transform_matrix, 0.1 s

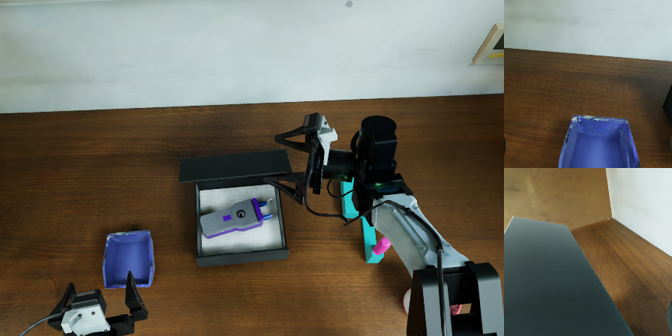R 442 -56 260, 23 97 -10, 94 -25 -23, 103. L 241 275 171, 98 14 -16, 15 -99 3, 103. Camera 60 -7 941, 47 0 -88, -3 -100 -1
right matrix: 0.248 0.942 0.227 0.442 0.045 -0.245 0.968 -0.056 0.968 -0.230 -0.104 0.260; gripper: 0.103
left matrix: 0.156 0.151 0.976 0.241 0.056 -0.988 0.144 0.275 0.986 0.032 -0.162 0.171; gripper: 0.103

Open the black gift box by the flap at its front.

right matrix: 0.575 0.789 0.215 0.482 -0.099 -0.195 0.976 -0.051 0.812 -0.583 -0.034 0.266
